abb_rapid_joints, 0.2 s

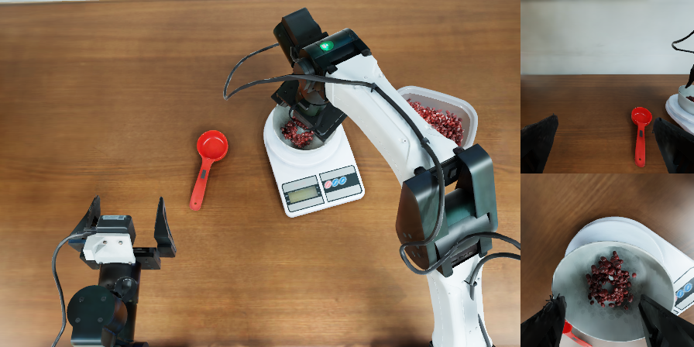R joints 27 128 113 -66 0 70, 428 -31 99, 15 8 -99, -66 -73 -16, 63. L joints -2 1 2 -6 -1 1, 243 244 180, 99 0 -11, 0 -100 1, 95. Camera 31 35 904, 34 1 -94, -1 -100 -2
T_ROB_R: MoveAbsJ [27.1,127.7,113.0,-65.6,0.1,69.8], vmax, fine, tool0;
T_ROB_R: g_MoveTo 63.2;
T_ROB_L: MoveAbsJ [-1.5,0.7,1.7,-6.4,-1.2,1.2], vmax, fine, tool0;
T_ROB_L: g_MoveTo 95.2;

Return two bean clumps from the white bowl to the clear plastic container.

T_ROB_R: MoveAbsJ [27.2,128.1,109.4,-62.9,0.2,73.5], vmax, fine, tool0;
T_ROB_R: g_MoveTo 64.6;
